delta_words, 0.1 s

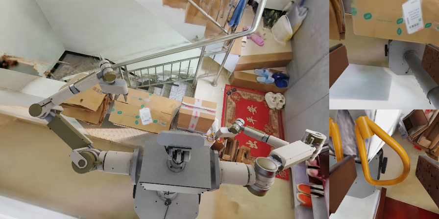R 466 1348 481, -14 99 -2, 99 14 7, 70. L -265 967 602, 2 100 0, 99 -3 -10, 84. Camera 1360, 2 88 48, 100 -2 0

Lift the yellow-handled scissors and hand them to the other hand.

R left 1 down 2 close 1 L tipaway 0
